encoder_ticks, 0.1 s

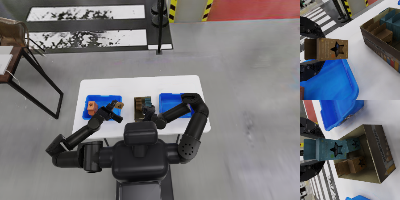R joints -93 -32 129 -129 62 46 76, 442 -64 193, 69 -1 -72, 20 96 18, 50. L joints -15 60 -40 -126 -56 19 -51, 477 208 167, 67 -16 -72, -55 55 -63, 50. Camera -140 -38 1397, 46 -3 -89, -5 -100 1
995,1688,3521,579,2758,2576,2918,50,1880,2734,1591,613,1406,2263,1472,50

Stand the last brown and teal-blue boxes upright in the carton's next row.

976,1740,3532,600,2758,2545,2955,46,1861,2746,1579,612,1384,2229,1465,45
